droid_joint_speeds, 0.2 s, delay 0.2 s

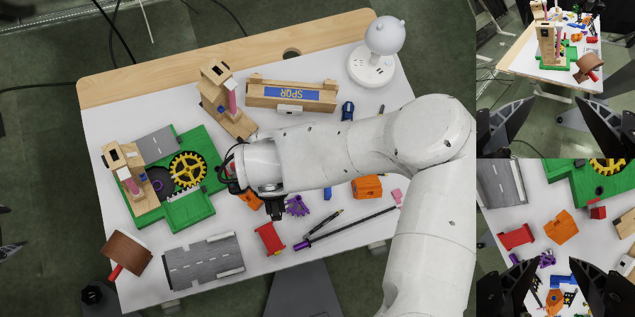R joints -3 -55 -44 -95 54 49 15, 351 -195 115, 2 -13 -99, 99 -13 3, 49. L joints 73 -26 -65 -77 -16 3 -72, 390 327 222, 15 -61 -78, -97 -25 1, 69. Camera 83 -37 1230, 31 -8 -95, -26 -96 0

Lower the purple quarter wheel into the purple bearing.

[-0.04, -0.07, -0.11, 0.09, -0.09, -0.11, 0.07, 0.37, 0.00, 0.00, 0.00, 0.00, 0.00, 0.00, 0.00, 0.12]
